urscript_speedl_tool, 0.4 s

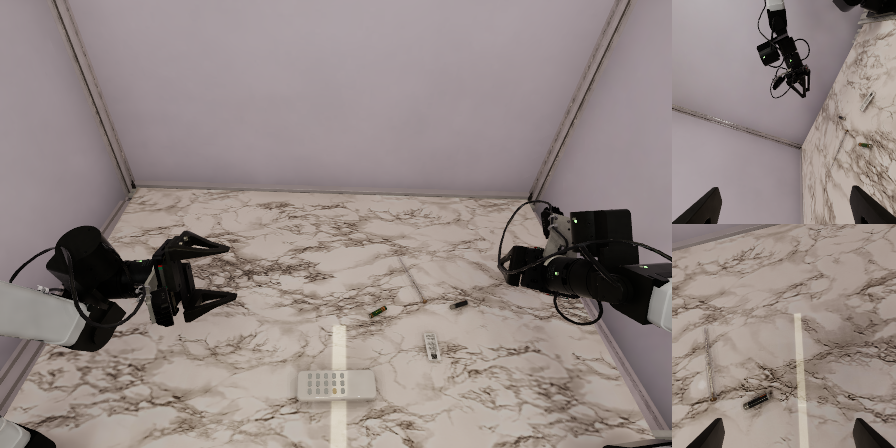R 365 514 484, -13 67 73, 97 22 -3, 79. L -151 447 393, 100 -6 5, 8 94 -33, 79. Camera 663, 3 65 76, 100 -4 0

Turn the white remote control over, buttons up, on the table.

speedl(in_tool([0.018, 0.022, 0.006, -0.10, 0.00, 0.09]), a=5) # right
rq_move(38) # right
speedl(in_tool([0.000, 0.000, 0.000, 0.00, 0.00, 0.00]), a=5) # left
rq_move(39) # left
